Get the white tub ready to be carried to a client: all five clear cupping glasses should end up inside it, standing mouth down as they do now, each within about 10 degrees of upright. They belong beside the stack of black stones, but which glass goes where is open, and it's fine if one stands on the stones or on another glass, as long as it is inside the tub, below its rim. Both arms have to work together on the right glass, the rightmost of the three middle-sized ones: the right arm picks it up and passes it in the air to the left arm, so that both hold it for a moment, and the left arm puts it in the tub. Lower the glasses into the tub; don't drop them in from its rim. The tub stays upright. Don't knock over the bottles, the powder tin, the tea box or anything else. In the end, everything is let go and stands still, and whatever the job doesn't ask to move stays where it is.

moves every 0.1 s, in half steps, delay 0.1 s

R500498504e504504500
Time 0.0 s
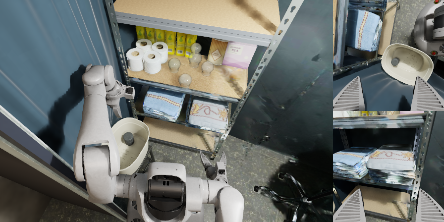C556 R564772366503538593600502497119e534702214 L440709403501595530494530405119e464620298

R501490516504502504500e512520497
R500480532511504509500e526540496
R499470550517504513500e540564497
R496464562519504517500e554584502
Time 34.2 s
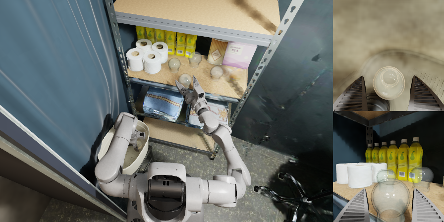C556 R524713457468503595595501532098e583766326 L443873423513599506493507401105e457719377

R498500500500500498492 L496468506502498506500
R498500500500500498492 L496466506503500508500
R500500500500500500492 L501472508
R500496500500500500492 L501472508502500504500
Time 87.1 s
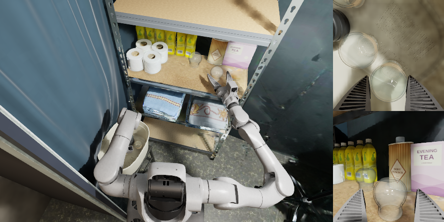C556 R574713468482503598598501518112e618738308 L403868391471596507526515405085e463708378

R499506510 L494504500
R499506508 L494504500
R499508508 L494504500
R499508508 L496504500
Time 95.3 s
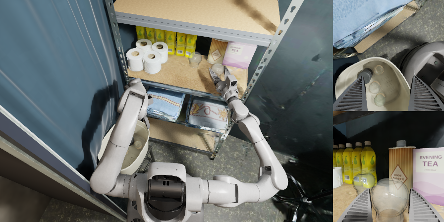C556 R574706472482503598598501518085e615740315 L461788424507600497561493421105e475655359

R507522431
R505540427494496498500
R503544426494496498500
R501548456492496499500e489528457
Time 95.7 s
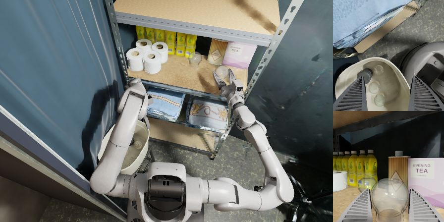C556 R577702459481500598598500519085e617740304 L461787424507600497561493421105e475655359

R503542456492498501500
R512520439496498500500
R509524427
R505534454
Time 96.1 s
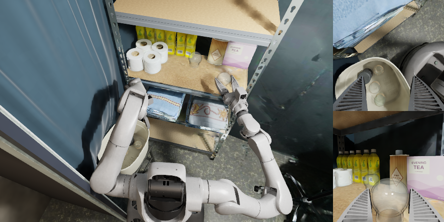C556 R578704448479501598598500521085e615746295 L461787424507600497561493421105e475655359

R505530454
R512518439498498498500
R513520427
R509526453
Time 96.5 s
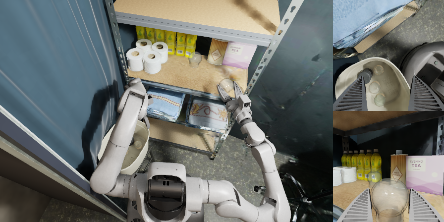C556 R580704436478501598598500522085e611750286 L461787424507600497561493421105e475655359

R507524453496498500500
R510516439
R515520429496498500500
R509522453
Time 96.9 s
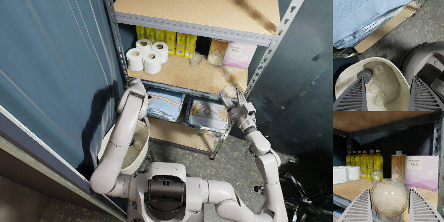C556 R582705425477501597597500523085e607753276 L461787424507600497561493421105e475655359

R501528454496498500500
R492528438496494500500
R495534430e446522437
R477550455496496500500e443526452
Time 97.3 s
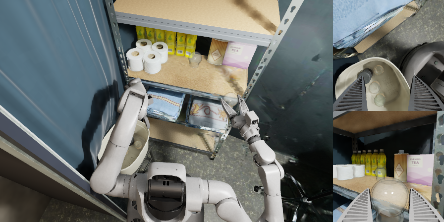C556 R581707414474502596597500526085e600756266 L461787424507600497561493421105e475655359

R458560479498494502500
R445562490498492502500
R470538494
R466536500498496500500
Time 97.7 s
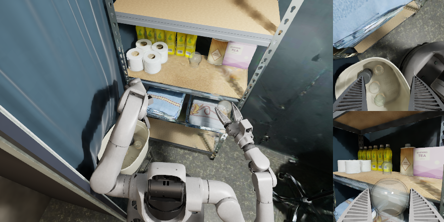C556 R574717409470503595595500530085e591760259 L461787424507600497561493421105e475655359

R452548505498494500500
R442554506498492500500
R464536502
R462536503500496500500
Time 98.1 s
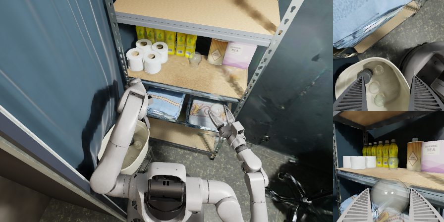C556 R566724410467503594594500533085e586761256 L461787424507600497561493421105e475655359

R450548507500494500500
R442554506498494502500
R466536504
R466536504498496500500e499494488
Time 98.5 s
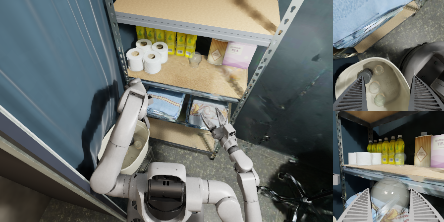C556 R557732411464503593593500536085e582762253 L461787424507600497561493421105e475655359

R454548507500494500500e499494488
R444558506498492500500
R466540504
R464538504498496498500
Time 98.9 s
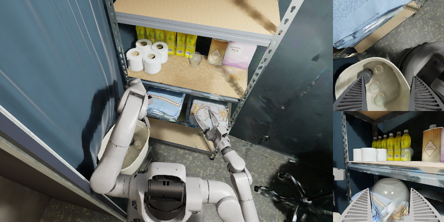C556 R548740413460503592592501540085e581761252 L461787424507600497561493421105e475655359

R452546507500494498500
R444552508500494500500
R464534506
R464532506500496500500
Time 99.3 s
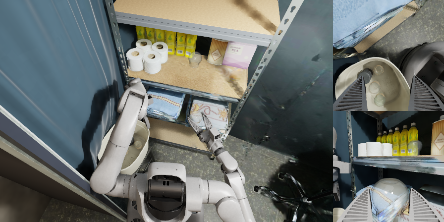C556 R540748414458503591591501542085e580762252 L461787424507600497561493421105e475655359

R452544507500494500500
R444552508500492500500
R464532506
R464532506500496498500
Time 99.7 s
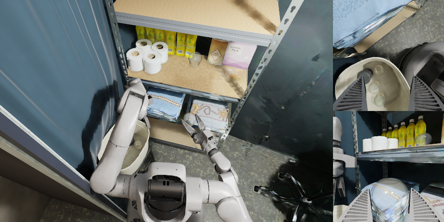C556 R531756415454503589589501546085e578764254 L461787424507600497561493421105e475655359

R450544507500494498500
R444552508500492500500
R466532506
R464532506500496498500
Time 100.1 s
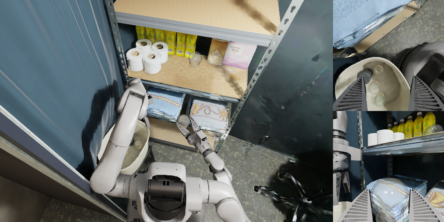C556 R523764417451503587587501549085e577766257 L461787424507600497561493421105e475655359

R448544507500494498500
R443552510500494500500
R466530506
R466530506500496500500e497508518
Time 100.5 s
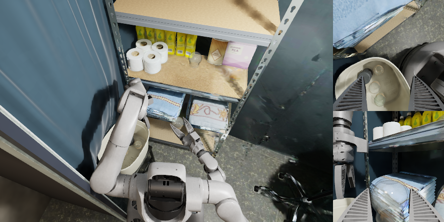C556 R514771418448503585586501552085e575769260 L461787424507600497561493421105e475655359

R450544507500494500500e496512524
R442554508500492498500
R464532506
R462530507500496500500
